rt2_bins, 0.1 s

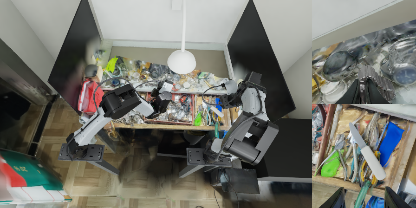R 256 -391 108, 35 10 -93, 26 -97 -1, 41. L 408 -66 35, 99 4 -16, -3 -92 -38, 8. Camera -167 -48 857, 47 0 -88, 3 -100 1

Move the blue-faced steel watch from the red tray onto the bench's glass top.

0 128 128 128 128 128 128 148 128 128 128 128 128 128 255
